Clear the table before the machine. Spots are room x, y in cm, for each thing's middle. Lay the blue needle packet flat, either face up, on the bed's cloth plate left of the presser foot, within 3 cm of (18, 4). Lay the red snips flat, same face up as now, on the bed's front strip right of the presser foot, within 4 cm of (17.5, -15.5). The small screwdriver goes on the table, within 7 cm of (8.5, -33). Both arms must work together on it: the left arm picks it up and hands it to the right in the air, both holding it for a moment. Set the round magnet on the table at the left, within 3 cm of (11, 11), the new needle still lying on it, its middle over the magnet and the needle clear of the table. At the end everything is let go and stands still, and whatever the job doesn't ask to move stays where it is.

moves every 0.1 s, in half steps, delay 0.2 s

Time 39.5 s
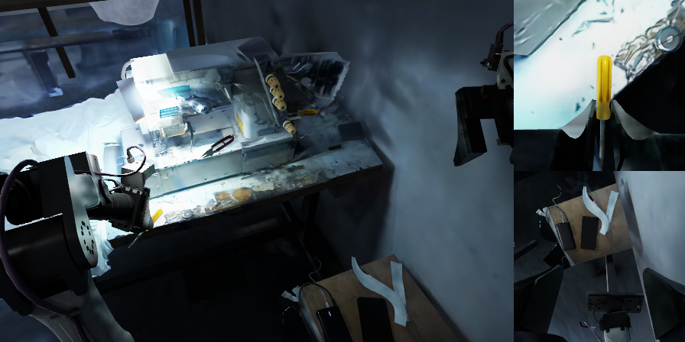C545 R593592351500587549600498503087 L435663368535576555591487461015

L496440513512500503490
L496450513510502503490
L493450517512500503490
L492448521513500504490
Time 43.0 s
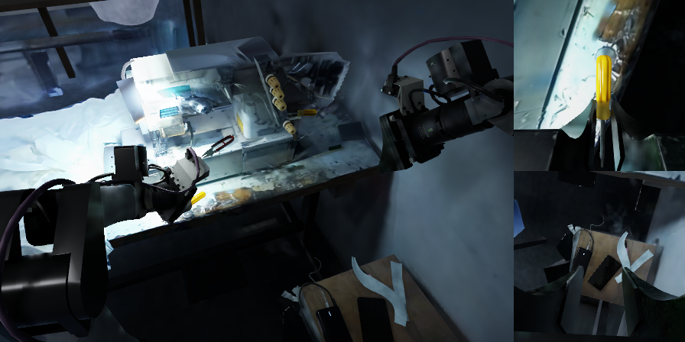C545 R563613369460577549584509554042 L460653376549560563562526426015

R413530539517458513500 L542480533535524515490
R411532538516454515500 L544484534535526515490
R421526535514458515500 L539486530531522513490
R416530536514456515500 L543492531530524513490
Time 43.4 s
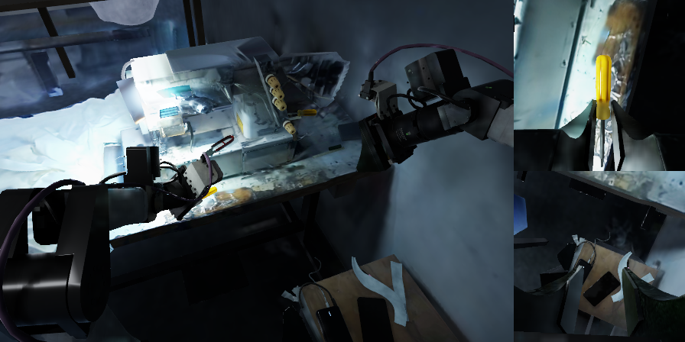C545 R553618375449573546573509567042 L467650379554555564551540424015

R410524536518456518500 L545496530531524513490
R414512535520458518500 L542500527528522512490
R408508537522456519500 L544496528530524513490
R405506541523456521500 L545494530531524513490
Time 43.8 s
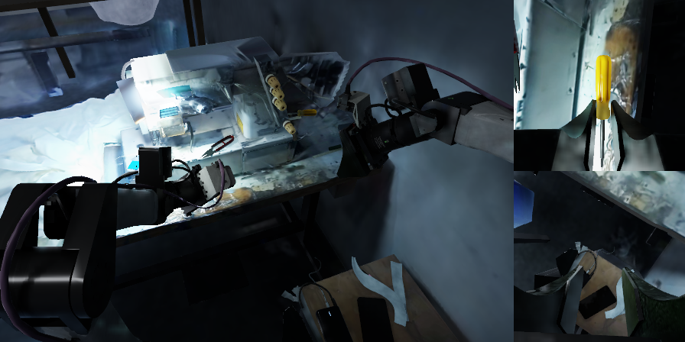C545 R545627379439570537561511578042 L474649382559550563538552423015

R408504537521458521500 L543494530530522513490
R407516531517458520500 L545492530530524513490
R404520528517456522500 L545488532532524512490
R406518528517456522500 L544486534532524512490
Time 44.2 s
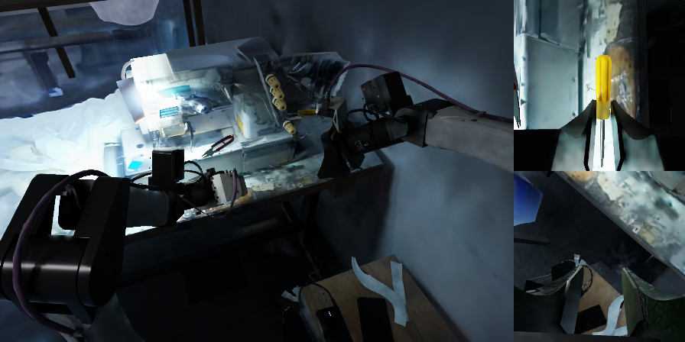C545 R535632385430565530547511588042 L480650383564548561525561425015

R408522523515458521500 L545482538532522512490
R414518516511460520500 L542476540533520510490
R419514512511464520500 L538472540531518509490
R429512508509468517500 L531474536527516506490
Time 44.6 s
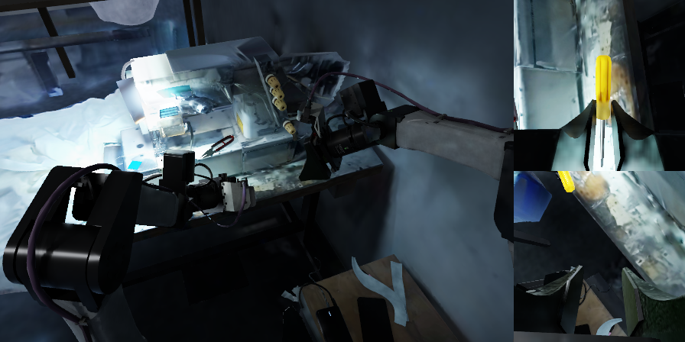C545 R525639389422560520532511594042 L487651384568546557512569429015

R439510503508472515500 L526478533524512505490
R454502499507478512500 L528480531524512505490
R466496494505482512500 L530482532524512505490
R473492492505486510500 L530482532524512505490
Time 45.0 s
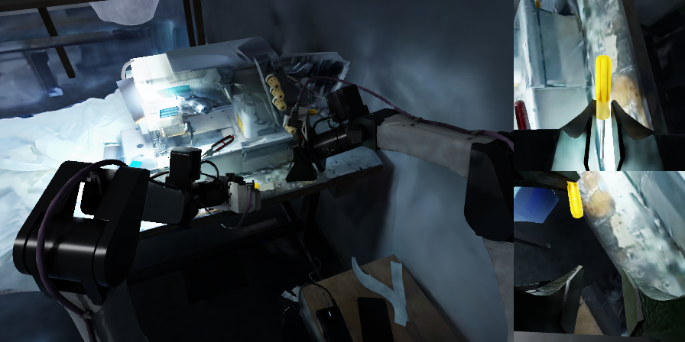C545 R517643392418556513522510597042 L490650386571544555504575434015

R475492495503488509500 L528480531522512504490
R476492495504490507500 L526480531522512504490
R476494497504490507500 L526482531522512504490
R480496496505492506500 L525484528520510504490
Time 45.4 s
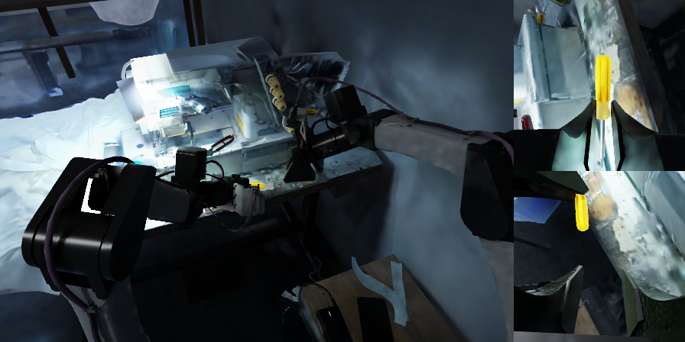C545 R516643392417554511519510598042 L494650388573543553498578438015

R484498497503494505500 L520488525516506503490
R492500498 L514486523513504500490
L510484524513502500490
L510484524511500499490
